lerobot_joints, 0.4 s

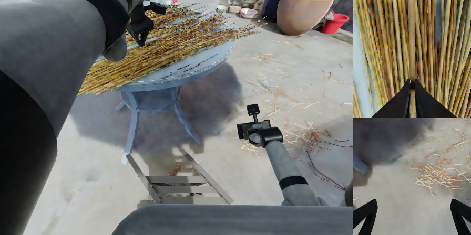R joints 5 15 -1 -97 0 41 0, 592 -282 -287, 73 -13 -67, 3 -97 23, 89. L joints -79 3 -34 -30 -24 53 -75, 689 190 61, 24 0 -97, -72 -67 -18, 5. Torso joints 320. Base. Camera 66 57 335, 69 0 -73, 1 -100 0
{"right_j1.pos": 4.6, "right_j2.pos": 15.4, "right_j3.pos": -0.7, "right_j4.pos": -96.9, "right_j5.pos": 0.1, "right_j6.pos": 40.9, "right_j7.pos": -0.1, "right_grip.pos": 99, "left_j1.pos": -79.1, "left_j2.pos": 2.9, "left_j3.pos": -34.0, "left_j4.pos": -29.9, "left_j5.pos": -24.0, "left_j6.pos": 53.2, "left_j7.pos": -75.0, "left_grip.pos": 6, "t1.pos": 320.0, "forward.pos": 0.0, "left.pos": 0.0, "turn_left.pos": 0.0}

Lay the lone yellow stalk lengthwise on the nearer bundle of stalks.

{"right_j1.pos": 4.6, "right_j2.pos": 15.4, "right_j3.pos": -0.7, "right_j4.pos": -96.9, "right_j5.pos": 0.1, "right_j6.pos": 40.9, "right_j7.pos": -0.1, "right_grip.pos": 99, "left_j1.pos": -78.0, "left_j2.pos": 3.0, "left_j3.pos": -34.8, "left_j4.pos": -29.9, "left_j5.pos": -22.1, "left_j6.pos": 52.8, "left_j7.pos": -73.1, "left_grip.pos": 0, "t1.pos": 320.0, "forward.pos": 0.0, "left.pos": 0.0, "turn_left.pos": 0.0}
